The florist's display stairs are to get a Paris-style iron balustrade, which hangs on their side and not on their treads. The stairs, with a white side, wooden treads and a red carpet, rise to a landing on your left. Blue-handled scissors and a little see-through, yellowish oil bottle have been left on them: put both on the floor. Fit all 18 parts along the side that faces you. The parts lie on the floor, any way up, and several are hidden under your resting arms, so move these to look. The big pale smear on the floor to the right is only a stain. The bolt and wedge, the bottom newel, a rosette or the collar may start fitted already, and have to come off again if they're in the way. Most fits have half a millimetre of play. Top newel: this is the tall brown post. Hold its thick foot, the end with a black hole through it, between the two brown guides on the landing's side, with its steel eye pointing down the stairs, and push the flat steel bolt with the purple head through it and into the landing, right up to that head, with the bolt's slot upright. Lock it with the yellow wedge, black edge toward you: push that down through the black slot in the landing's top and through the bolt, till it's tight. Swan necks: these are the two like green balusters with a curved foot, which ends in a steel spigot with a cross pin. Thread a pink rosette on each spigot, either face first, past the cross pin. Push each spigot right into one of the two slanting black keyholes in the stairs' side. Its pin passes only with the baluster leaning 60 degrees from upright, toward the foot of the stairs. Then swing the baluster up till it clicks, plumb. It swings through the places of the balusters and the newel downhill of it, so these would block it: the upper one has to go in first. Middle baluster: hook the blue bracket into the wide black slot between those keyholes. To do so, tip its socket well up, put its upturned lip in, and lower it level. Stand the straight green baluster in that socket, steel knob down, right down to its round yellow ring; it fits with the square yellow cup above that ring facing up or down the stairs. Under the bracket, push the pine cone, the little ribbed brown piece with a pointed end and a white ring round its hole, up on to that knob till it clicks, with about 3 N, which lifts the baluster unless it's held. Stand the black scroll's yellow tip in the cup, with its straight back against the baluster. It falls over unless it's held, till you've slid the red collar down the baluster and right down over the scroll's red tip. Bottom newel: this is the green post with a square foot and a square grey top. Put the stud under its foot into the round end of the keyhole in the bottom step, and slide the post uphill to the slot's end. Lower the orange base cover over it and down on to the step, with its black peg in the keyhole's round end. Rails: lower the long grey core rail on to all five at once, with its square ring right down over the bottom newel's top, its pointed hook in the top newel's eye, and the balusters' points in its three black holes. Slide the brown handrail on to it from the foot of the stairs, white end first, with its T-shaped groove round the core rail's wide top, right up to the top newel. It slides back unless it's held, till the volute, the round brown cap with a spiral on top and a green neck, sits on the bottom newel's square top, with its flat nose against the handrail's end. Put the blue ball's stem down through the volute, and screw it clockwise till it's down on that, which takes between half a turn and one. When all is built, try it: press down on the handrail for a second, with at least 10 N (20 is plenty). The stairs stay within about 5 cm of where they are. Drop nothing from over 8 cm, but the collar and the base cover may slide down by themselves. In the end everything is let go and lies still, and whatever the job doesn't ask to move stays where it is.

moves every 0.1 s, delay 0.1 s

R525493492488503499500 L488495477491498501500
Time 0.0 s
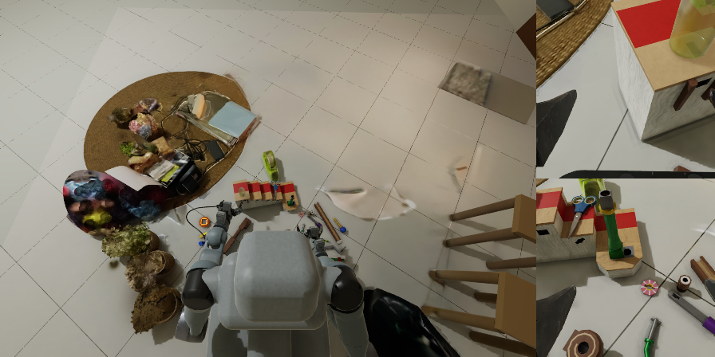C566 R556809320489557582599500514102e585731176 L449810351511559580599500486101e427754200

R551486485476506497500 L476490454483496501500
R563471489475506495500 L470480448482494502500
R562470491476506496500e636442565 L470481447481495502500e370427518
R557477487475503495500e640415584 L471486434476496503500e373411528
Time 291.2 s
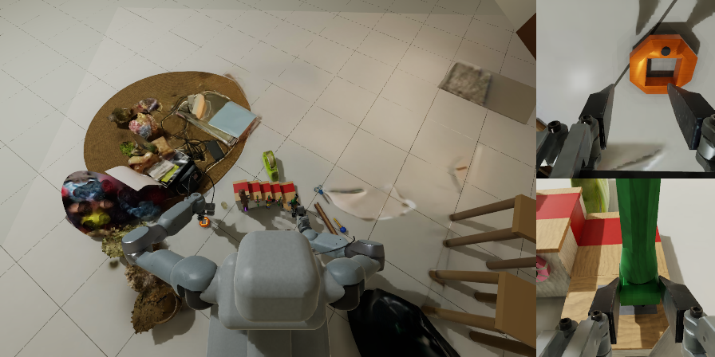C566 R545846363483546587598498520032e614743266 L398849337488599501500501400044e378718271

R500503499
hold
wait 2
R500501498499501501490
R500502498
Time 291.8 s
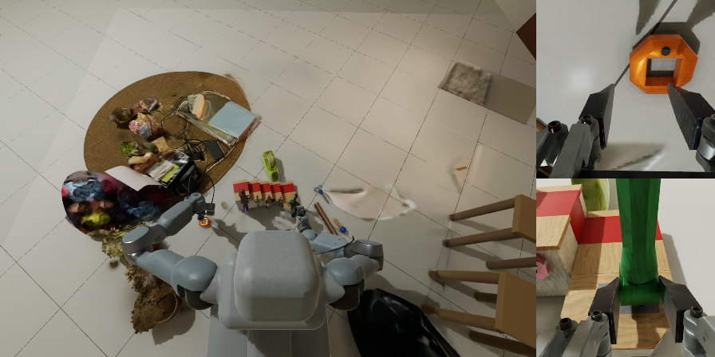C566 R545847363483547587598499520032e613744266 L398849337488599501500501400044e378718271

hold
hold
R500502501
R500503501
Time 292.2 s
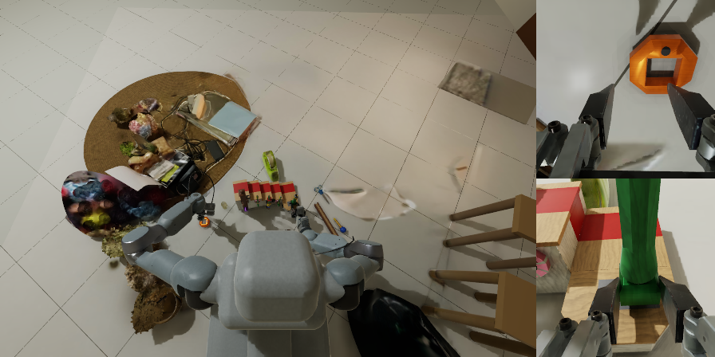C566 R545847362483547587598499520032e613744266 L398849337488599501500501400044e378718271

R501505501
R501506500
R501506499e497505493
R500507499e497505493
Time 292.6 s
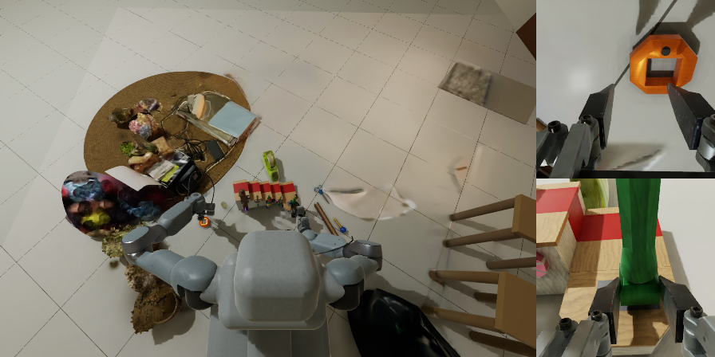C566 R545848363483546587598499520032e612745266 L398849337488599501500501400044e378718271

R500507499
R500507499
R500507499
R500507499
R500507499
R500506499
R500506499
R500507498
R500507498
R500506499
R500506499
R500507498
R500507498
R500502499
R500498499
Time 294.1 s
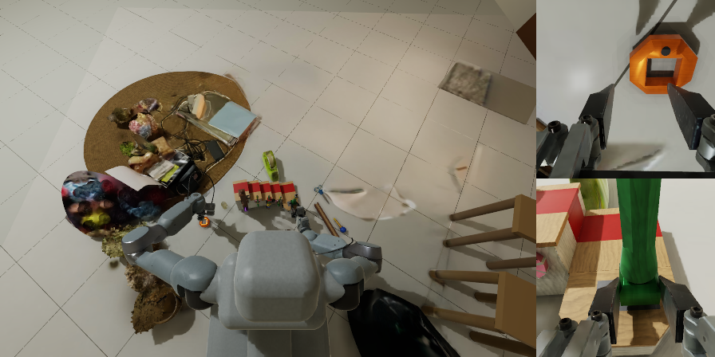C566 R545848363483545588598500519032e612745264 L398849337488599501500501400044e378718271

R500494499
R500490499
R501492500
R501496501
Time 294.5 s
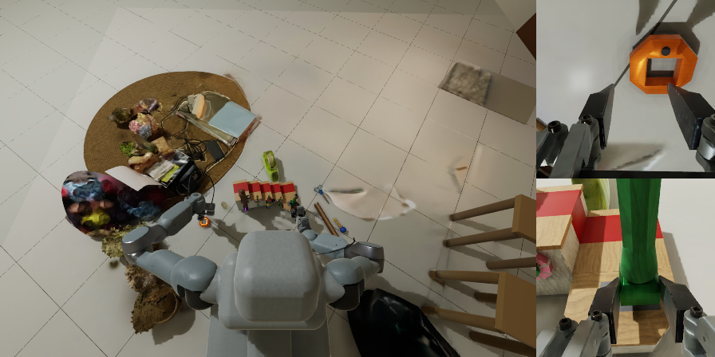C566 R545846362483547587598499520032e614744264 L398849337488599501500501400044e378718271

hold
R502500501
R502500501
R501500501
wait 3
R501501501
R502501502501499499490
R501503501
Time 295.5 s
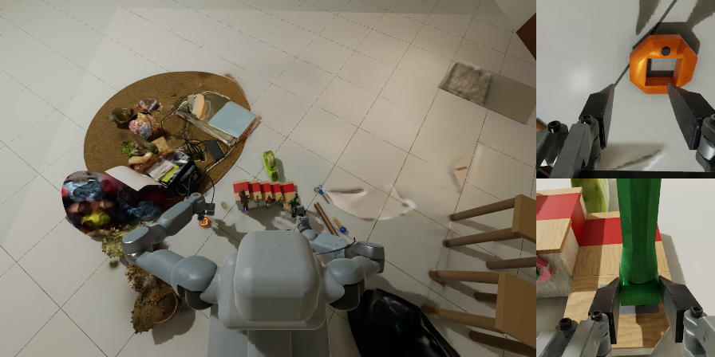C566 R546846363483546587598498519032e614744264 L398849337488599501500501400044e378718271

R499504500
R497503499
R497502499
R497501499
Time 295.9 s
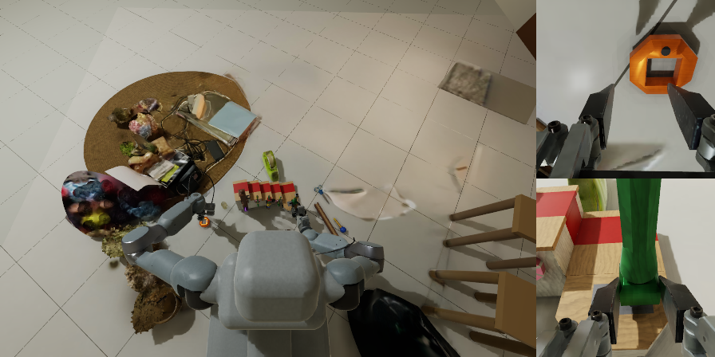C566 R546846363483546587598498520032e613744264 L398849337488599501500501400044e378718271

R497501498
R497500498
R496500498
R497500499
R497500499
hold
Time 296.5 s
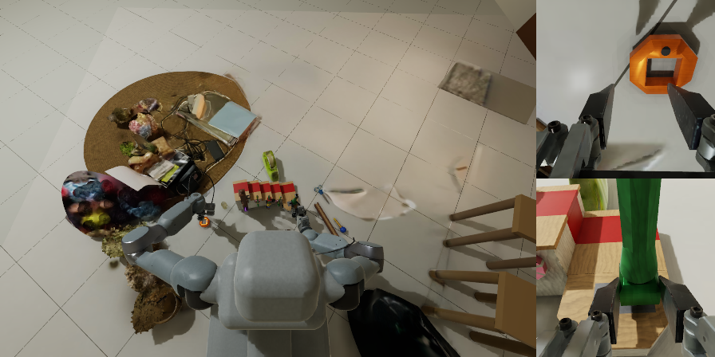C566 R546847363483546587598498520032e613745264 L398849337488599501500501400044e378718271

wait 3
R499501499
R498502499500501501490
R499502499
R502502500
